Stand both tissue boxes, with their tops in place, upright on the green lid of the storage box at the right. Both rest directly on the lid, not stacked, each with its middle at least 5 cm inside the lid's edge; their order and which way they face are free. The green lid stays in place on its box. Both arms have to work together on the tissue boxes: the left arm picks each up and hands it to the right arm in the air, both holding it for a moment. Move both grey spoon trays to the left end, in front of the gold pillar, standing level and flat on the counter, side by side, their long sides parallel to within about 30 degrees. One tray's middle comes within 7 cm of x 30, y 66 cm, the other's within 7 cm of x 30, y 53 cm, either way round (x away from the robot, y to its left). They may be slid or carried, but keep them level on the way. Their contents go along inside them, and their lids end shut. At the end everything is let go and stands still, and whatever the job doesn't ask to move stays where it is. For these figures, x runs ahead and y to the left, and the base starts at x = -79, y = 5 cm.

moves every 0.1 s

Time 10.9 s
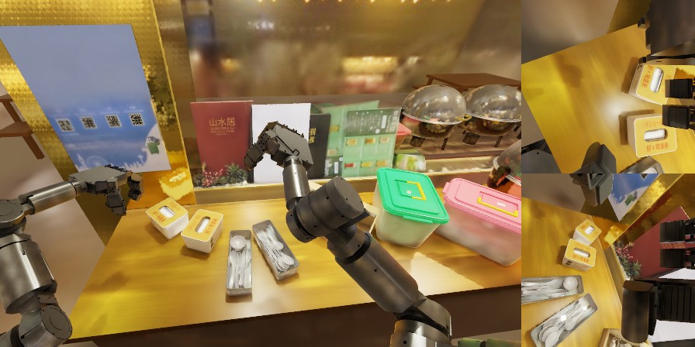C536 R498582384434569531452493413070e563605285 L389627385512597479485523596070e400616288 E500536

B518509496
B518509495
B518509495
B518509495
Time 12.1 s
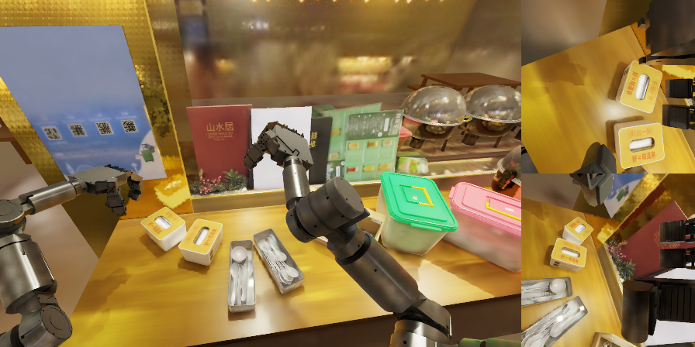C536 R498582384434569531452493413070e563605285 L389627385512597479485523596070e400616288 E500536

B518509495
B518509495
B518509495
B518509495
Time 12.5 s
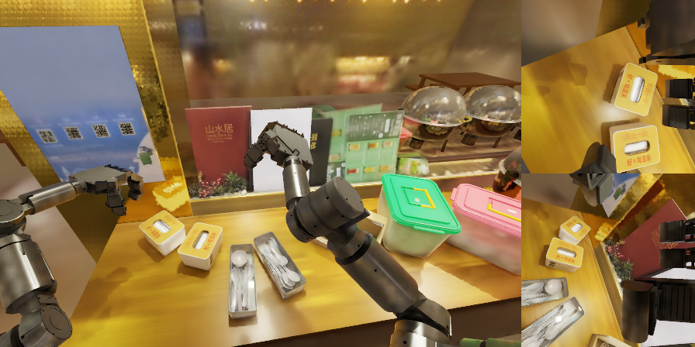C536 R498582384434569531452493413070e563605285 L389627385512597479485523596070e400616288 E500536

B518509496
B518509496
B518509496
B518509495
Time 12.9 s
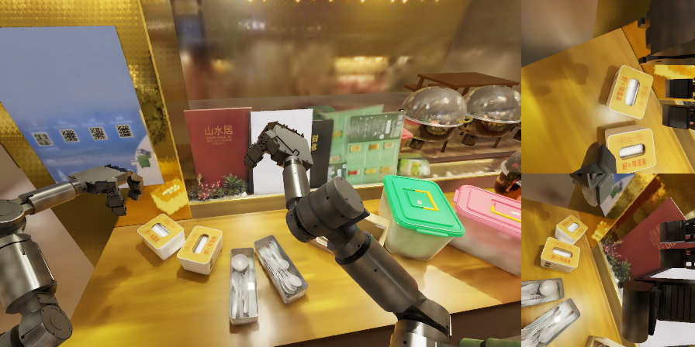C536 R498582384434569531452493413070e563605285 L389627385512597479485523596070e400616288 E500536

B518509495
B518509495
B518509495
B518509495
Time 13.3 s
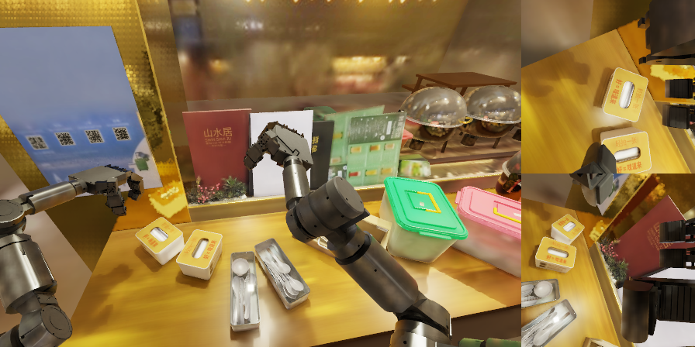C536 R498582384434569531452493413070e563605285 L389627385512597479485523596070e400616287 E500536

B513507497
B509505498
B504503499
hold
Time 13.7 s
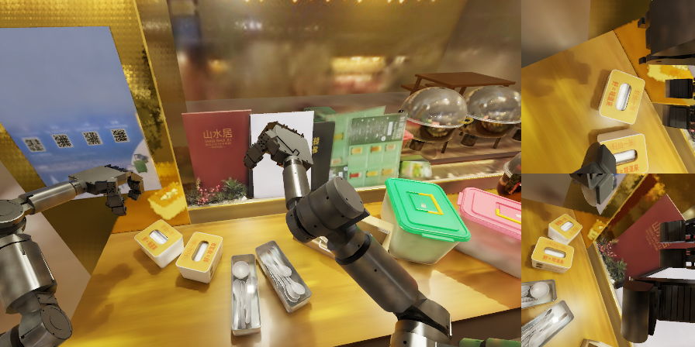C536 R498582384434569531452493413070e563605285 L389627385512597479485523596070e400616288 E500536

hold
hold
R500507500e501507501 L500508500e499507501
R500515500e501514501 L500514500e499514501
R500518500e500519501 L500517500e499519503
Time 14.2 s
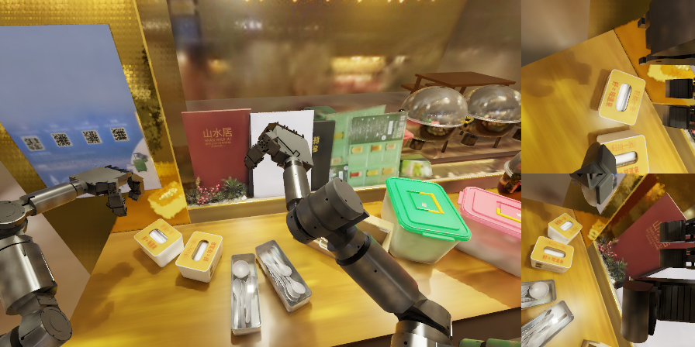C536 R498583384434569531452493413070e564605285 L389628385512597479485522596070e400616287 E500536

R500518500e499521501 L500519500e499521503
R500518500e500520501 L500518500e499519502
R500518500e500519500 L500518500e499518501
R500518500e500518500 L500518500e499517501
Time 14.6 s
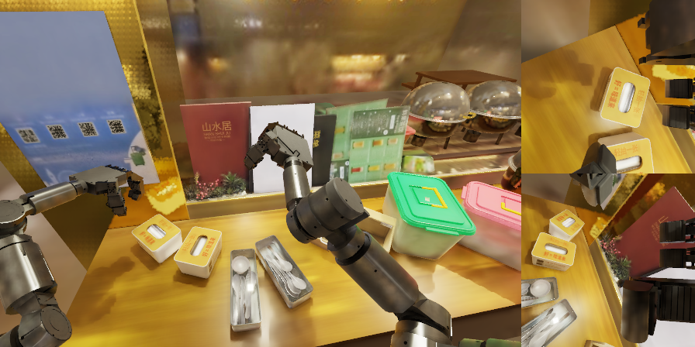C536 R498583384434569531452493413070e563605285 L389628385512597479485522596070e400617287 E500536

R500517500e500519501 L500517500e500519503
R500518500e500521501 L500519500e500520503
R500518500e500520500 L500518500e499518502
R500518500e500519500 L500518500e499518501
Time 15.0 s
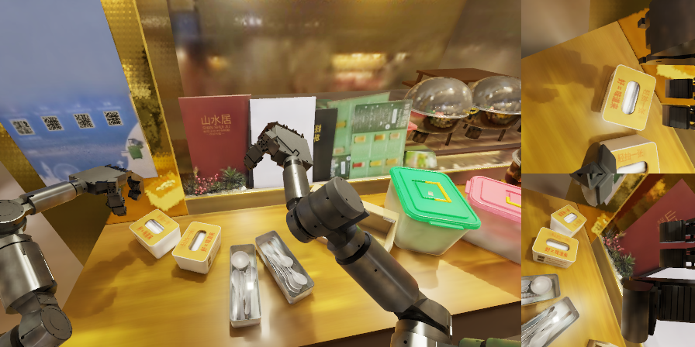C536 R498583384434569531452493413070e563605285 L389627385512597479485522596070e400616288 E500536

R500518500e500518500 L500518500e499517501
R500518500e500518500 L500518500e499517501
R500517500e500519501 L500517500e499519503
R500519500e500521502 L499519500e499520503
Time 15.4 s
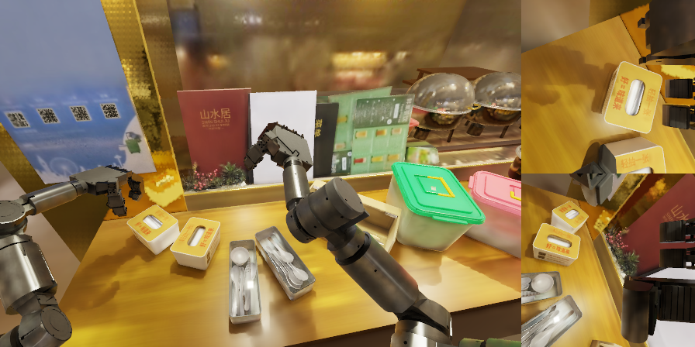C536 R498583384434569531452493413070e563605285 L389628385512597479485522596070e400616287 E500536

R500519500e500520501 L500518500e500519502
R500518500e500519500 L500517500e499517501
R500518500e500518500 L500518500e499517501
R500517500e500519501 L500517500e500519503
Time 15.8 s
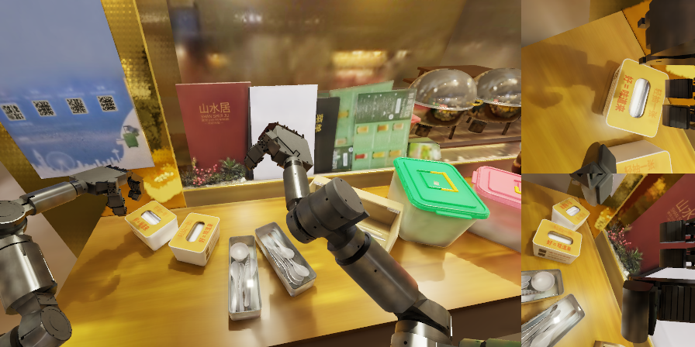C536 R498583384434569531452493413070e564605285 L389628385512597479485522596070e400616287 E500536

R500518500e499521501 L500519500e500520503
R500518500e500519500 L500518500e499519501
R500518500e500518500 L500518500e499518501
R500512500e500514501 L500511500e500513503
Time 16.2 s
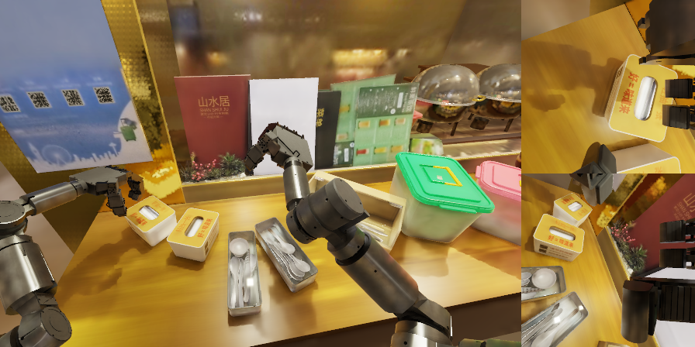C536 R498583384434569531452493413070e564605285 L389628385512597479485522596070e400616287 E500536

R500506500e500509502 L500507500e500509503
R500502500e500505502 L500503500e499505503
R500503500e499506501 L500502500e499506503
R500503500e499507502 L500502500e499506504
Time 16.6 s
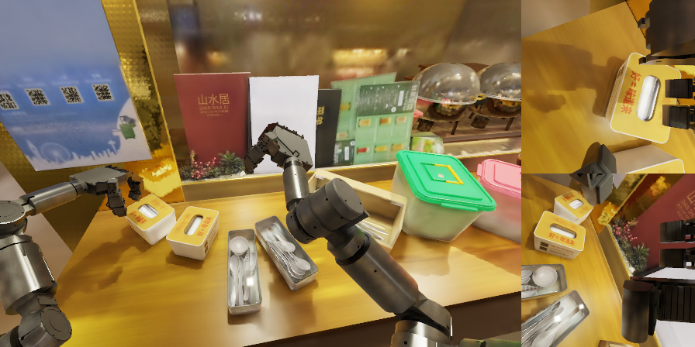C536 R498583384435569531452493413070e564605285 L389628385512597479485522596070e400616287 E500536

R500504500e500506501 L500504500e500505502
R500503500e500503500 L500503500e500502501
R500503500e500504500 L500503500e499503502
R500502500e500504501 L500503500e499504502
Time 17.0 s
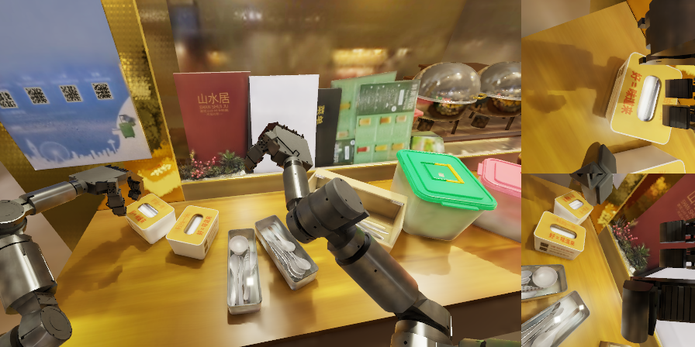C536 R498583384434569531452493413070e564605285 L389628385512597479485522596070e400617287 E500536

R500503500e500505501 L500503500e499504503
R500503500e500506501 L500503500e500505503
R500503500e499506502 L500503500e500505504
R500504500e500505501 L500504500e499504502
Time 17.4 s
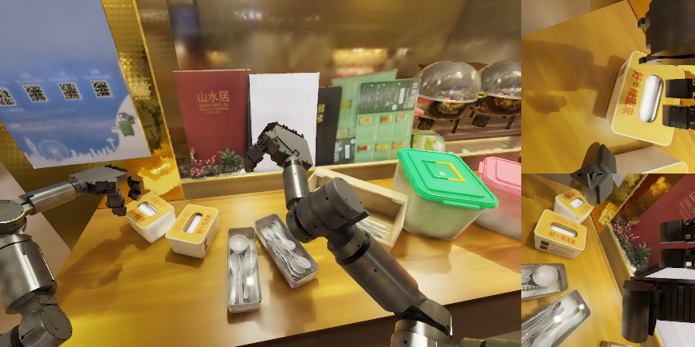C536 R498583384434569531452493413070e564605285 L389628385512597479485522596070e400616288 E500536

Re500502500 Le499501501
Re500502500 Le499501502
Re500502501 Le499501502
Re500502501 Le499501502
Re500502500 Le499501502
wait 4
L499504500500500500540
L499507500500500499540
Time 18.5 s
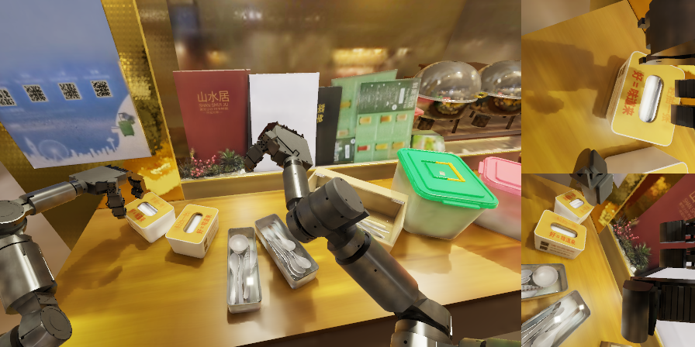C536 R498583384434569531452493413070e564605285 L389628385512597479485522596099e400617287 E500536

L499514499500501499531
L499520499500501500515
L498526498499500500507
L498530498
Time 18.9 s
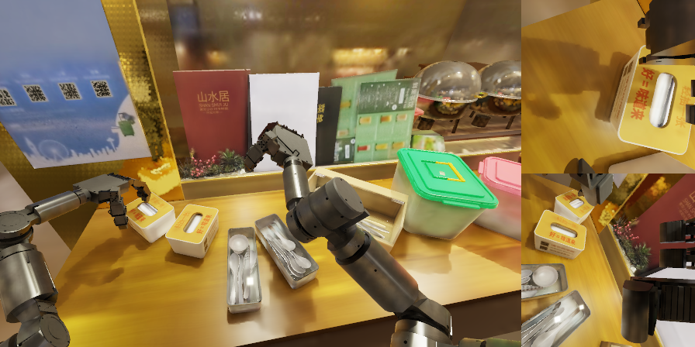C536 R498583384434569531452493413070e564605285 L388637385512597479486523596121e399619285 E500536

L499528498
L499525498
L499520499
L500516499
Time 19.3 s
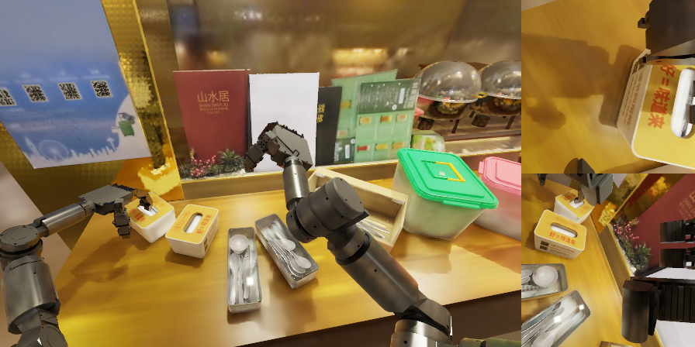C536 R498583384434569531452493413070e564605285 L388647384512597479486523596121e400621281 E500536

L499510498
L498508496
L497505491500498500500
L497503487500496500500
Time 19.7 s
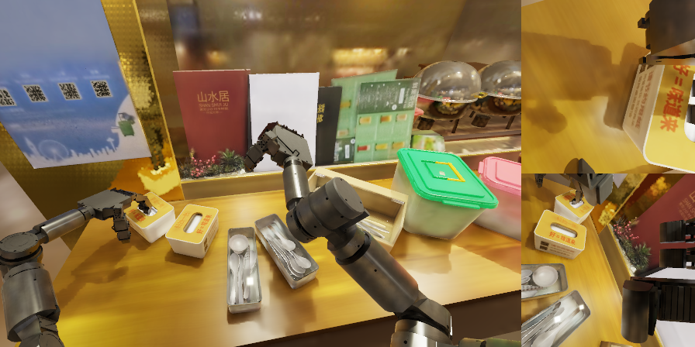C536 R498583384434569531452493413070e564605285 L387649382512597479484523596122e401623278 E500536

L498502480500493500500
L498501475500490500500
L500503470500487500500
L502503467500485500500
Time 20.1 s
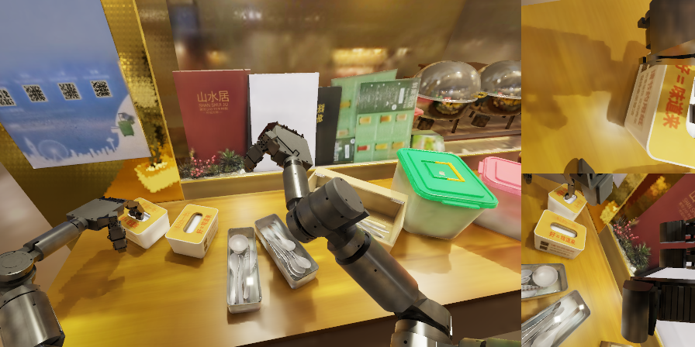C536 R498583384434569531452493413070e564605285 L386649371515597482469522592124e411627268 E500536

L503503465499484500500e547501472
L502503464499483500500e550496473
L503502464500483499500
L503502465500484499500
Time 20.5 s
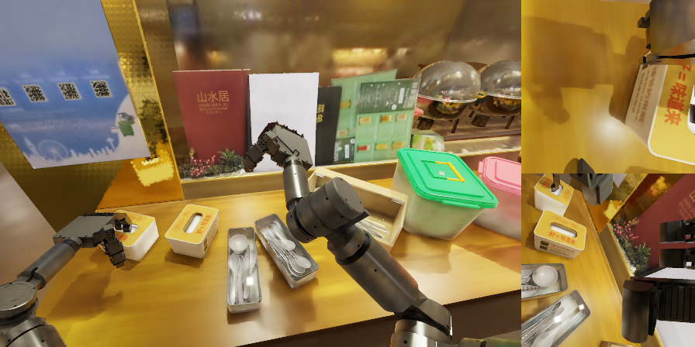C536 R498583384434569531452493413070e564605285 L387649357520597486447522582124e430626256 E500536

L503503470499486500500
L502502474499487500500
L502500483500491499500
L502499490500494499500e509496487
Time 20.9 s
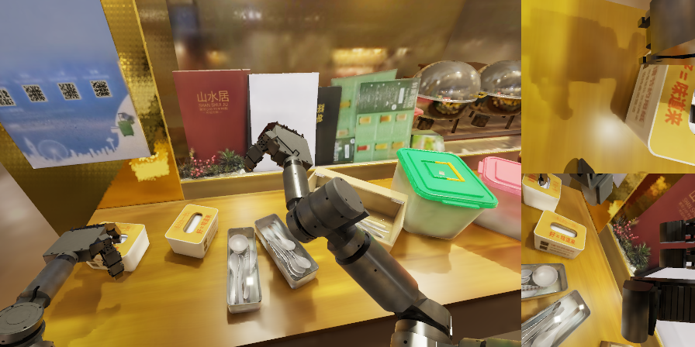C536 R498583384434569531452493413070e564605285 L387649348523597489435523572124e442621248 E500536

L501493498500497500500e501500496
L500489503
L502485512501503497500
L505484518501507494500
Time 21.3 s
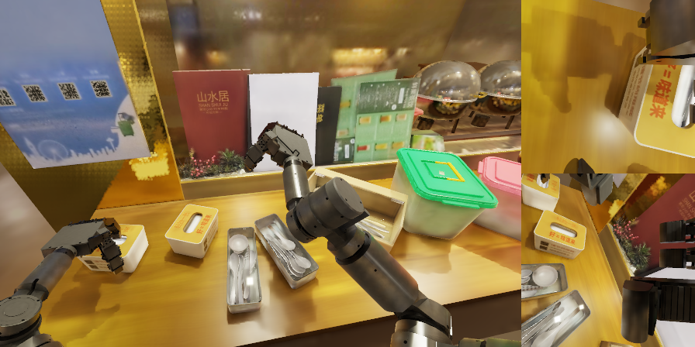C536 R498583384434569531452493413070e564605285 L388644350525596489437525574124e440621252 E500536

L502484525502511492460e468512531
L500486530503513490460e456514535
L493490532504514489500
L490492534505514487490
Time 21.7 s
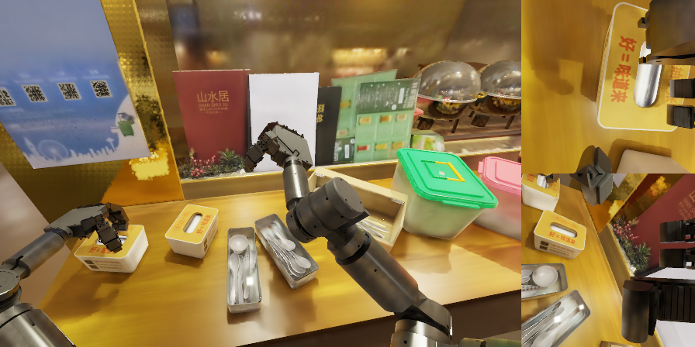C536 R498583384434569531452493413070e564605285 L388640363538592487457530585077e423625266 E500536

L481494530506511487489
L475495527506509488500
L470496522506507489500e446500515
L468495519507505489500e449498510
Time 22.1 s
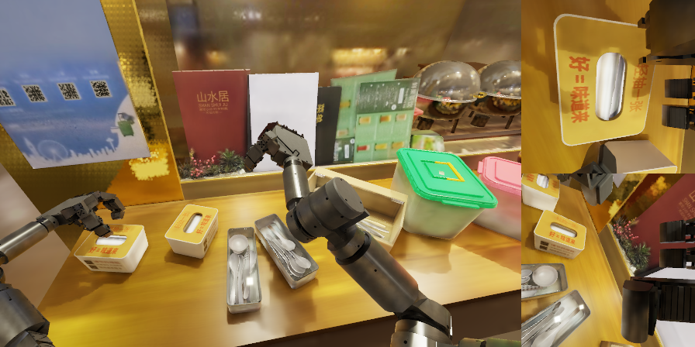C536 R498583384434569531452493413070e564605285 L378638373553584489473529592069e402625276 E500536

L467495515507503490500
L467495513507503491500
L471495510507502493500
L476495508506501494500e470493502
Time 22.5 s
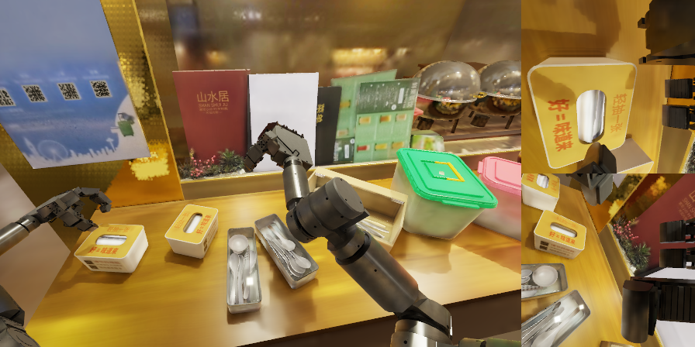C536 R498583384434569531452493413070e564605285 L365637378563578495480523595069e387621281 E500536

L484496505503501495500e476497497
L489498502502500497500
L495499501
hold
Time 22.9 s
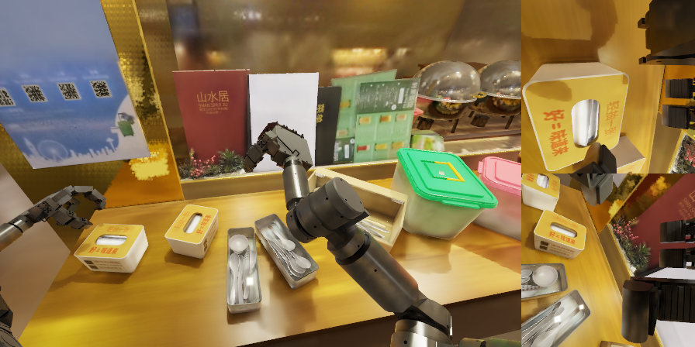C536 R498583384434569531452493413070e564605285 L361636379565576497481521596069e381620280 E500536

hold
hold
L499503501
L499505502499501500500
L501511502497501499500
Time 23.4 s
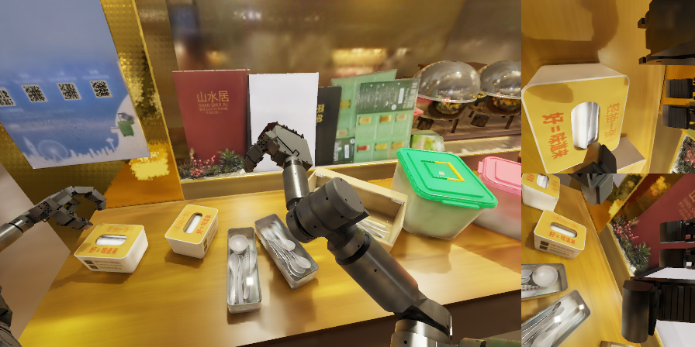C536 R498583384434569531452493413070e564605285 L361637380566575496481522596069e381620281 E500536

L502516503496500499500
L505521502494500498500
L507525501493500497500e496501497
L509525501493500498500e498501497
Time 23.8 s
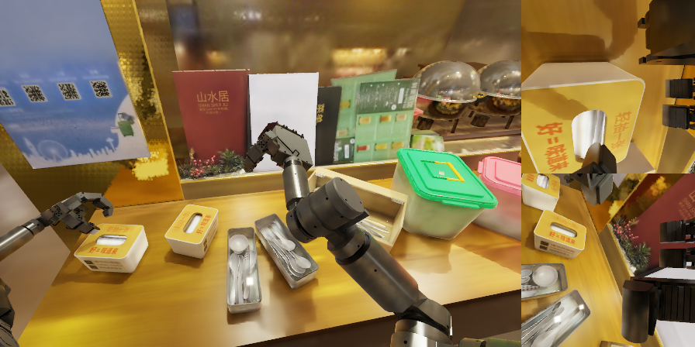C536 R498583384434569531452493413070e564605285 L363646381567573489482530594070e380619281 E500536

L508522500494500498500
L506519500495500499500
L504517501496500499500
L502514501
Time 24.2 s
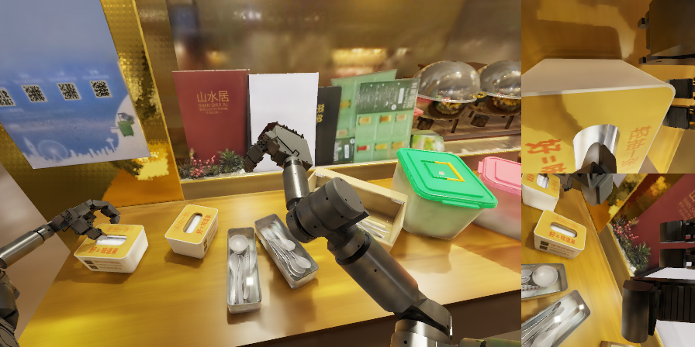C536 R498583384434569531452493413070e564605285 L366654381569571484483537591070e380619281 E500536

L501511501
L501508501499500500500
L500506501
L500504500499500501460
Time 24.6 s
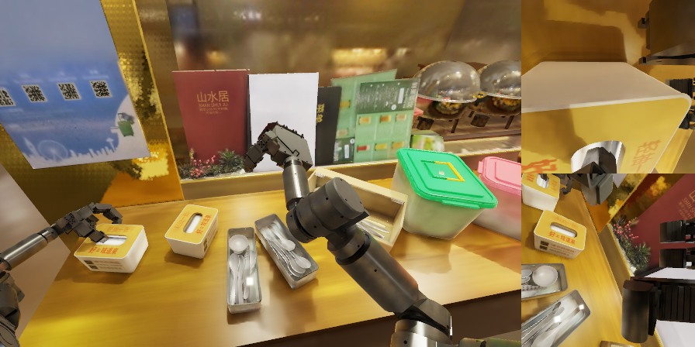C536 R498583384434569531452493413070e564605285 L366657381569570483483538591056e380619282 E500536

L500502500500500500460
L500501500500500500475
L500501500500500500475
L500501500500500500475
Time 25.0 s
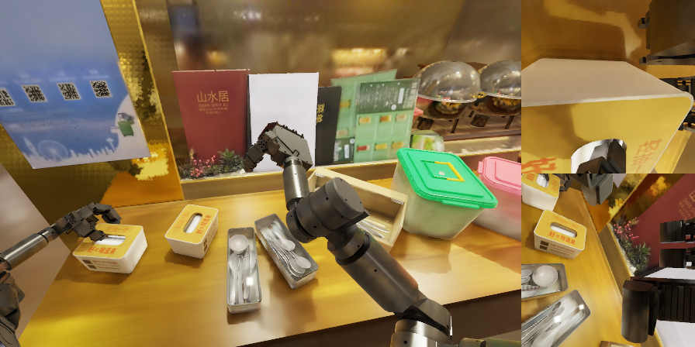C536 R498583384434569531452493413070e564605285 L366657381569571484483538591044e380619282 E500536

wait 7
L500496500
L500492500
L500483500
L500475500
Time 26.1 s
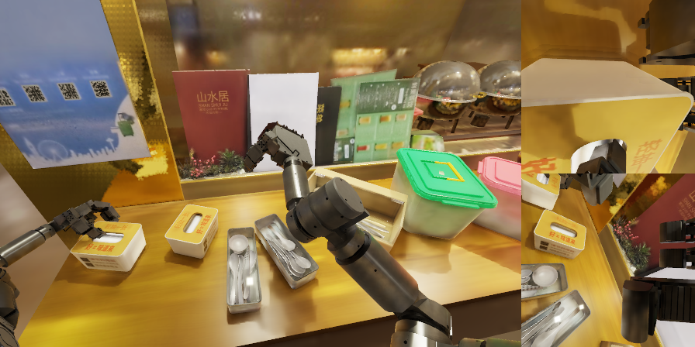C536 R498583384434569531452493413070e564605285 L366652381569571483483538591044e380619281 E500536

L503467500
L506461500
L516460502
L525462503502501501490
